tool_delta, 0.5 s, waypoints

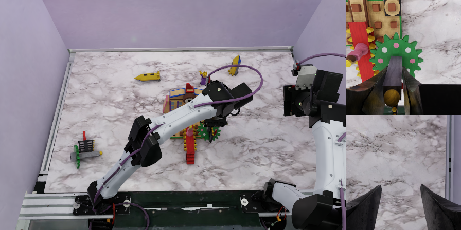R 422 720 451, 11 70 70, 98 -17 2, 56. L 144 812 430, -2 90 43, 100 2 -1, 18. Camera 944, 0 87 50, 100 0 0

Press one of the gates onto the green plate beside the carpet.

R500500500500500500501 L513500504500507497482
